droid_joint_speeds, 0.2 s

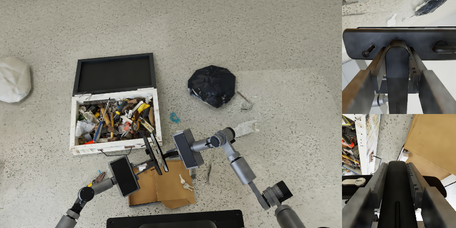R joints 139 -91 -122 -58 50 77 90, 451 4 184, 14 58 -80, -85 -34 -40, 22. L joints -80 -77 118 -103 -71 34 -85, 409 95 198, 46 -85 -26, 85 34 40, 22. Camera 15 8 1428, 46 -1 -89, -5 -100 -1

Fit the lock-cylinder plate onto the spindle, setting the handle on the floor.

[0.00, 0.00, 0.00, 0.00, 0.00, 0.00, 0.00, 1.00, 0.00, 0.00, 0.01, 0.00, 0.00, 0.00, -0.01, 0.61]
